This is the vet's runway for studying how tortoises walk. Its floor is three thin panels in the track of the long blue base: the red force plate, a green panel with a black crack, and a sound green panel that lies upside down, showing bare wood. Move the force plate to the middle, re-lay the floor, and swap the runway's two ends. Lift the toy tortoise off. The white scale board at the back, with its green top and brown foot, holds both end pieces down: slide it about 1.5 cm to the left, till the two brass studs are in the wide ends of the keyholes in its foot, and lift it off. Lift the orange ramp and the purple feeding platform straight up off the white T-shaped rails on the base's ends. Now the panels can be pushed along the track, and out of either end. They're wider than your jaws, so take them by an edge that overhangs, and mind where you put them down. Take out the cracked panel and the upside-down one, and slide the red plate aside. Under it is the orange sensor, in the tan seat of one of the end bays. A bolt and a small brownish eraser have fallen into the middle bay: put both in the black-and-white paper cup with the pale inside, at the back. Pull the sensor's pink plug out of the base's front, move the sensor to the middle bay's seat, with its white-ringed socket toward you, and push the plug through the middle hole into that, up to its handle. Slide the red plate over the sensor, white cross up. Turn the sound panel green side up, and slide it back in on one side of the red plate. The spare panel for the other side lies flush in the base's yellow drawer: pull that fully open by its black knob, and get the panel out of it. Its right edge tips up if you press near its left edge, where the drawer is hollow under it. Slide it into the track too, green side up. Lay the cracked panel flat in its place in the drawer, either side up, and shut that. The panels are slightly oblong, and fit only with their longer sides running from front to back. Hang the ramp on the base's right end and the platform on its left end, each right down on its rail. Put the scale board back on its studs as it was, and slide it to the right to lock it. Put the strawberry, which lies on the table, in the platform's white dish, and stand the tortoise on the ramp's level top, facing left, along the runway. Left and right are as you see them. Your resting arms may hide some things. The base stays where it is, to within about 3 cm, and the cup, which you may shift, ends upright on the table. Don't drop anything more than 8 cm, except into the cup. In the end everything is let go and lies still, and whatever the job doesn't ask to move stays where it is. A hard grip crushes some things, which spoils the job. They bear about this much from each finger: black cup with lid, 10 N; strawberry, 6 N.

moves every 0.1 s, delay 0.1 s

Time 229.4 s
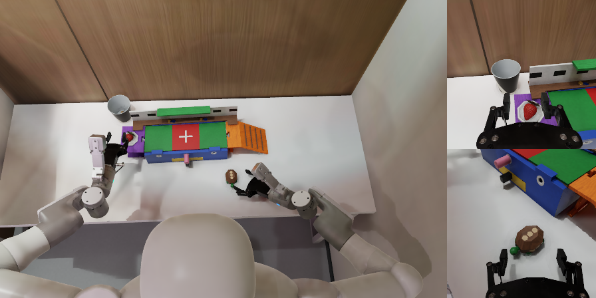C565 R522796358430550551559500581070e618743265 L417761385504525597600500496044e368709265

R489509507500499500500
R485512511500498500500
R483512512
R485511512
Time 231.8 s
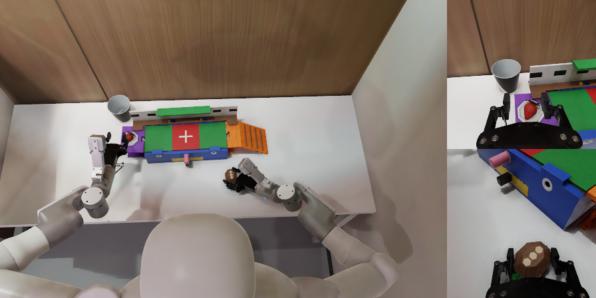C565 R512803364429550549557500582053e610753271 L417761385504525597600500496044e368709265

R515480503501516501490
R524488499500526500490
R531495499500535500490
R532500496499538501490
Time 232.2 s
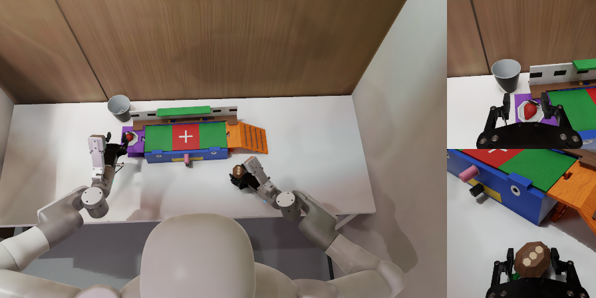C565 R521798367448550570580499560053e611753266 L417761385504525597600500496044e368709265

R531500496499538501490
R531500496499538502490
R530500497500539502490
R526503498500534502490
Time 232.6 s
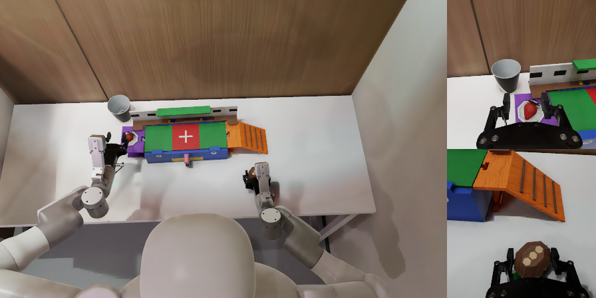C565 R537798366496550587600498506053e603764259 L417761385504525597600500496044e368709265

R522506499500529502490
R515511500500518501490e464523492
R504514501500508501490e474515488
R503513500499503501490
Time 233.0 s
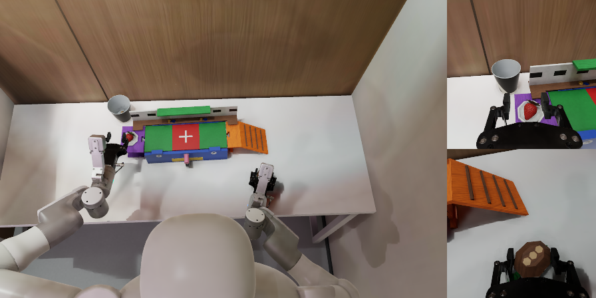C565 R545801366524550583596500472053e588776257 L417761385504525597600500496044e368709265

R501506500
R501502500500500500519e494503494
R501502500500500500519e494503494
R501501500500501500515
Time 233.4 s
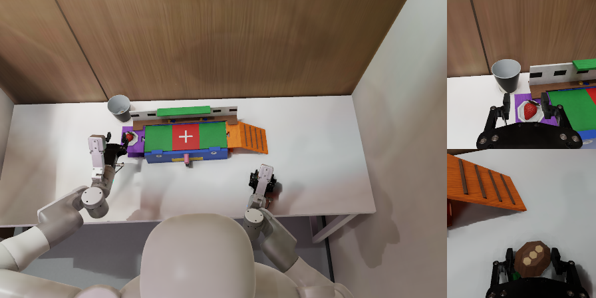C565 R545804366525550583596500471061e585777254 L417761385504525597600500496044e368709265

hold
hold
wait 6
R499495496
R497491491
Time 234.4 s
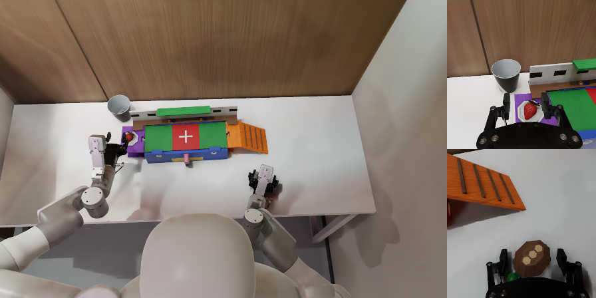C565 R545804366526550583595500470070e584778253 L417761385504525597600500496044e368709265

R494483483500497500500
R493477476500495500500e497502474
R498482482500484501500e523488470
R502491490499474502500
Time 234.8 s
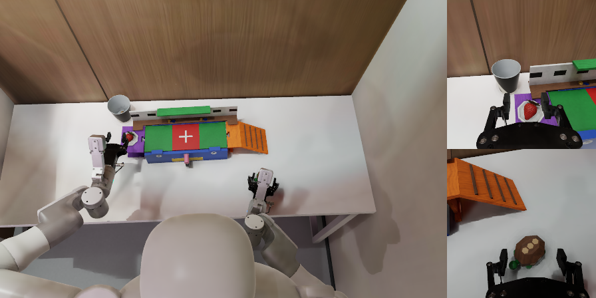C565 R543797359519550585597500478070e587775248 L417761385504525597600500496044e368709265

R514496498500467498500
R514500501500462498500
R518502503500461497500
R520504504500461497500
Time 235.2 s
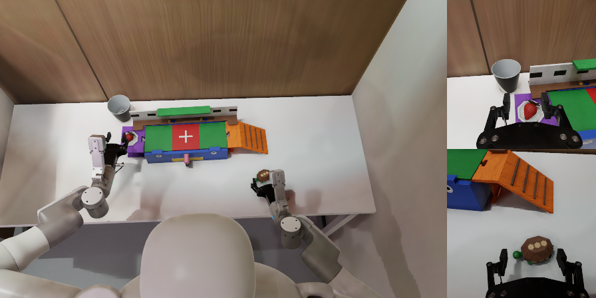C565 R544795359475549583596502528070e612755244 L417761385504525597600500496044e368709265

R521505504500461497500
R520504505501464497500
R516502505501477498500
R514502506500477499500
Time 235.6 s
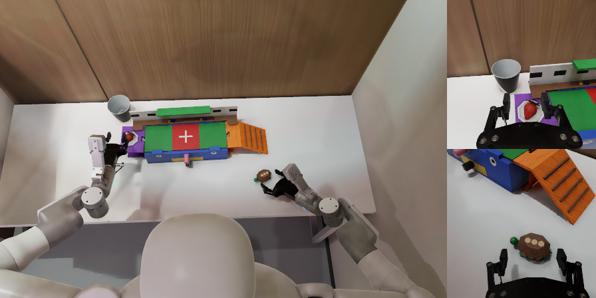C565 R549796359437550560569500572070e622739251 L417761385504525597600500496044e368709265

R510502503500468500500
R512500508500475500500
R508498509501485500500
R502498505501493500500
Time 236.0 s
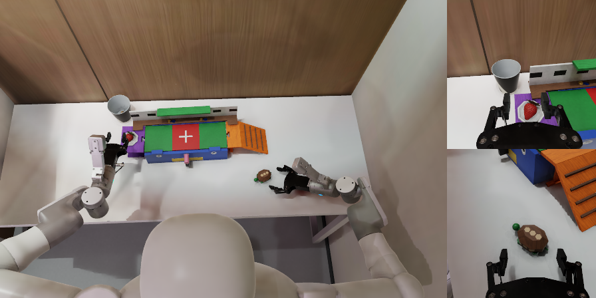C565 R553797360420550534539500592070e618745260 L417761385504525597600500496044e368709265

R501500502
hold
hold
hold
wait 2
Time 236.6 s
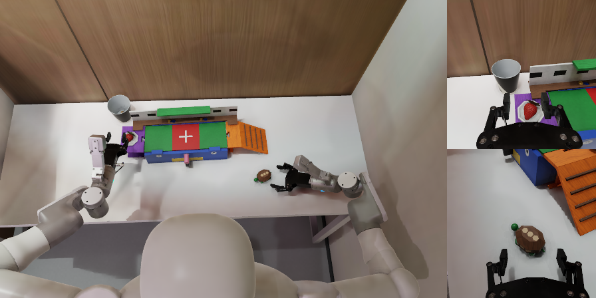C565 R554797361419550531536499593070e616746263 L417761385504525597600500496044e368709265

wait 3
R496502502
R492505503499499500500
R483510507
R478513509500498501500
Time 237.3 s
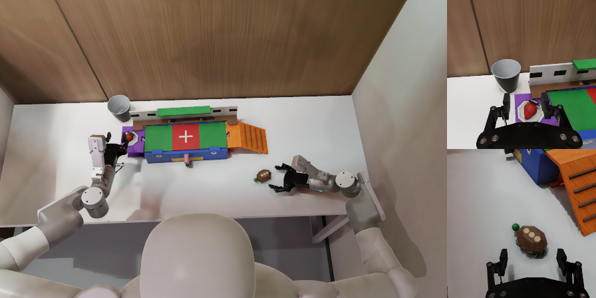C565 R552799361419551530535500594070e615748265 L417761385504525597600500496044e368709265

R478512508
R481509508
R487506506
R491504504
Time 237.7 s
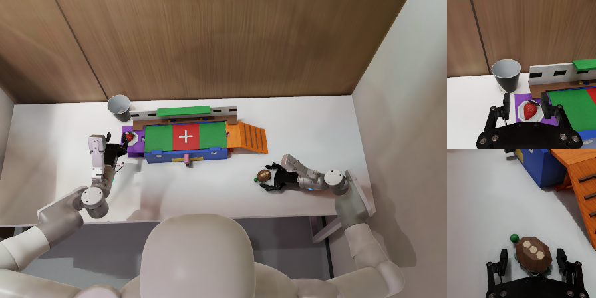C565 R544803364418550528533501594070e611752269 L417761385504525597600500496044e368709265

R496501503500500500468
R498500502500500500468
R499499501500500500478
R499500500500500500487
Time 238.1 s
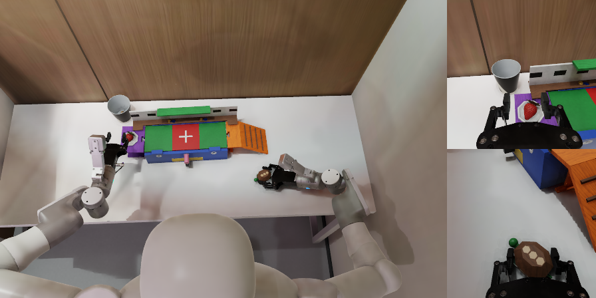C565 R543804365418550528533501594053e610753269 L417761385504525597600500496044e368709265

R499500500500500500487
R499500500500500500487
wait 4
R499495500
R499490501
R495477507501502500490
R491466513501505500490
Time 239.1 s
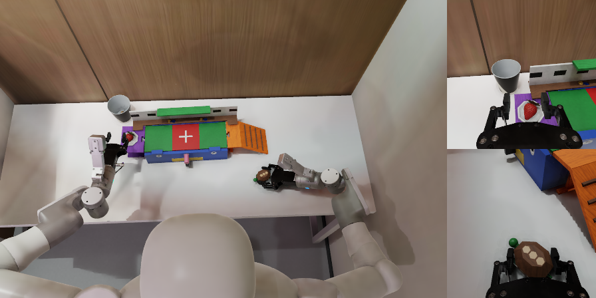C565 R542802365418550528534501594053e610753270 L417761385504525597600500496044e368709265

R481458524501509500490
R475457532501512500490
R466459537502513501490
R463463539502514502490
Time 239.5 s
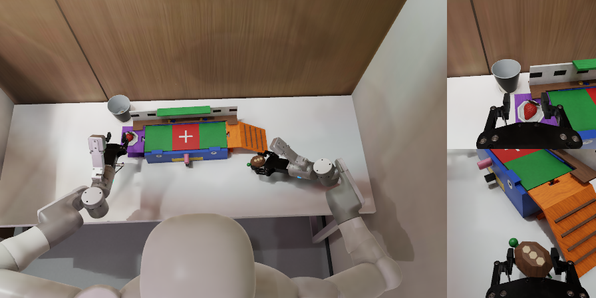C565 R535789375425552540548501588053e608753273 L417761385504525597600500496044e368709265

R460471541502515502490
R459478543501516501490
R464491535501513501490
R471500528501510501490
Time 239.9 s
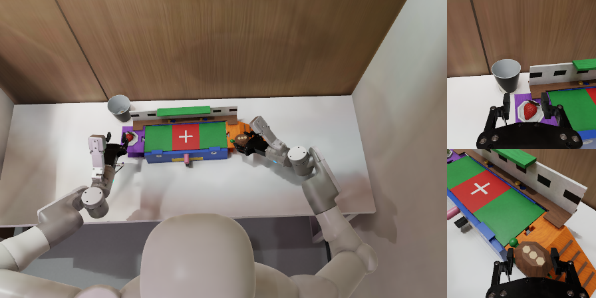C565 R520780392435551557567501575053e597759283 L417761385504525597600500496044e368709265

R486508515500506501490
R493505505
R501504502
hold
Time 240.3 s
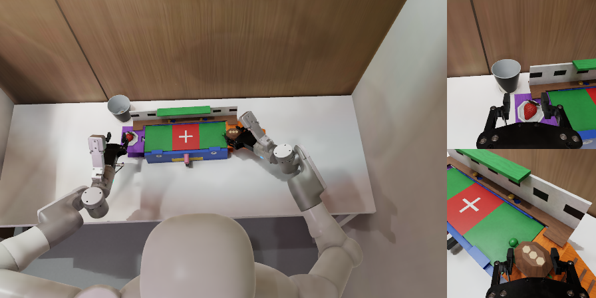C565 R515782397439550562572501570053e590762286 L417761385504525597600500496044e368709265

hold
hold
R500501501
R501502501
R502503501
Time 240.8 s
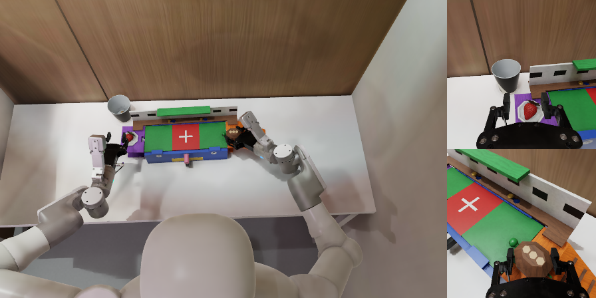C565 R515782398439550562572501570053e590762286 L417761385504525597600500496044e368709265

R502505501
R502505500
R501504500
R501502500500500499516
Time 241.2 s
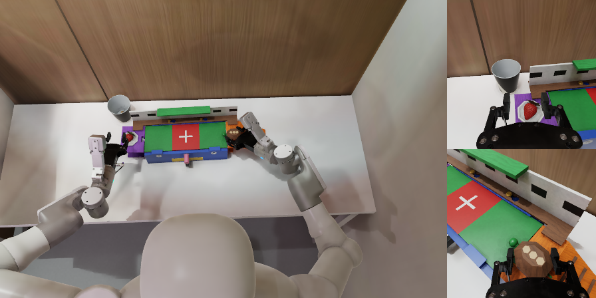C565 R515783398439550562572501570053e590762286 L417761385504525597600500496044e368709265

R501501500500500499516
R500500500500500500513
hold
hold
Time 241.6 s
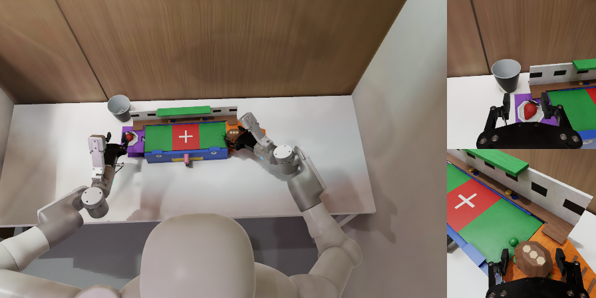C565 R515784398439550562572501570067e590762286 L417761385504525597600500496044e368709265

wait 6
R503496497
R505492495
R512485489
R516479484
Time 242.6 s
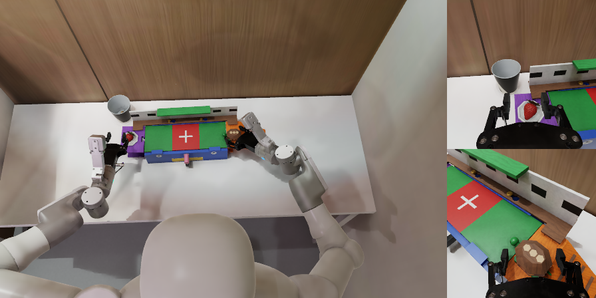C565 R516782396439550562572501570068e591762285 L417761385504525597600500496044e368709265

R527476485501504501500
R535477487503509502500
R548480491505517503500
R555482494507522504500
